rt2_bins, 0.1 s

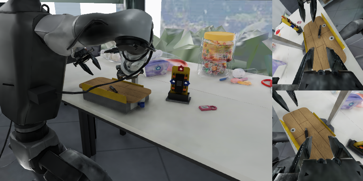R 250 -113 105, 46 62 -63, 84 -54 9, 43. L 233 34 106, 8 -79 -60, -88 22 -41, 31. Camera -289 -607 359, 71 59 -38, 64 -77 0

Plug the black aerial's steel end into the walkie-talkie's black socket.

0 126 132 127 125 133 132 130 128 128 128 128 128 128 159
